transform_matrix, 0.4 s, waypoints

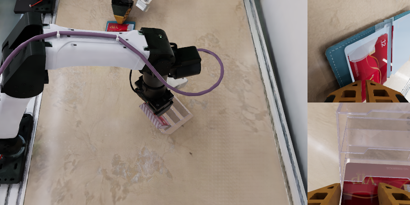R 392 -206 72, -3 -1 -100, 62 -78 -1, 38. L 285 155 22, -19 -63 -75, -22 -72 66, 0. Camera 382 -537 753, 2 44 -90, 100 -3 1
right matrix: 0.784 0.620 -0.032 0.392 0.620 -0.785 -0.011 -0.206 -0.032 -0.011 -0.999 0.072; gripper: 0.038
left matrix: 0.958 -0.216 -0.187 0.285 -0.285 -0.721 -0.632 0.155 0.001 0.659 -0.752 0.022; gripper: 0.000

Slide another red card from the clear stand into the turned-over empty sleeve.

right matrix: 0.783 0.622 0.001 0.392 0.622 -0.783 -0.006 -0.205 -0.003 0.005 -1.000 0.081
left matrix: 0.953 -0.214 -0.216 0.278 -0.300 -0.783 -0.545 0.170 -0.053 0.584 -0.810 -0.002
